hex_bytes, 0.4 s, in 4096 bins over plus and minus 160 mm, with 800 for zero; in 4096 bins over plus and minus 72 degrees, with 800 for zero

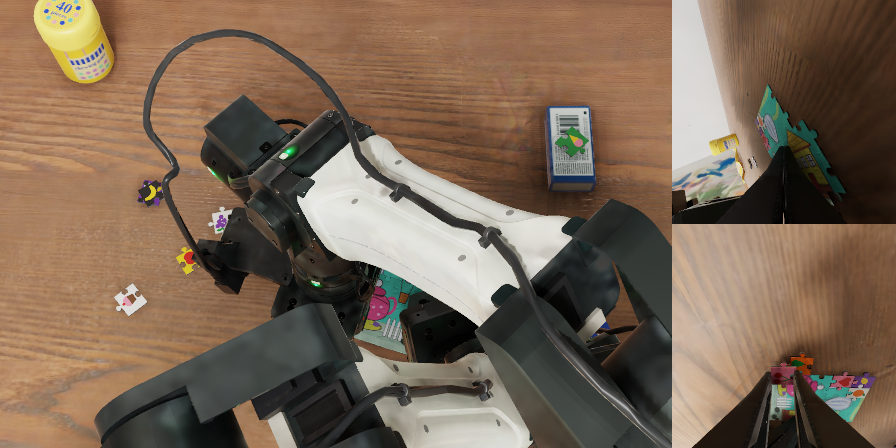R -43 826 284, 0 100 -1, 30 1 95, 18. L 29 838 289, -28 58 77, 16 82 -55, 0. Camera 850, -5 92 40, 100 5 0

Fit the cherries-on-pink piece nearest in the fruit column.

7FD801802800800800DBD800800800800800800FFF
